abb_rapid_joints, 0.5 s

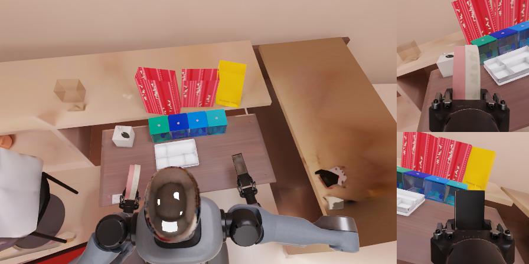R joints -105 10 -7 119 21 33 58, 297 -323 147, 95 10 -29, 17 -95 24, 55. L joints 134 -56 -26 -135 -4 -1 -33, 242 273 163, 90 8 -43, -6 -95 -31, 53. Camera -105 -47 1399, 48 -3 -88, -4 -100 1
T_ROB_R: MoveAbsJ [-104.6,10.3,-6.8,118.6,21.2,33.3,57.8], vmax, fine, tool0;
T_ROB_R: g_MoveTo 54.9;
T_ROB_L: MoveAbsJ [134.0,-55.8,-26.2,-134.8,-4.0,-1.5,-32.9], vmax, fine, tool0;
T_ROB_L: g_MoveTo 52.7;

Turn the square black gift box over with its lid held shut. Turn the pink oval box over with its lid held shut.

T_ROB_R: MoveAbsJ [-126.0,29.1,24.9,118.9,91.4,43.6,-7.9], vmax, fine, tool0;
T_ROB_R: g_MoveTo 13.4;
T_ROB_L: MoveAbsJ [133.9,-62.6,-28.5,-134.9,-61.2,-24.8,-11.2], vmax, fine, tool0;
T_ROB_L: g_MoveTo 12.2;
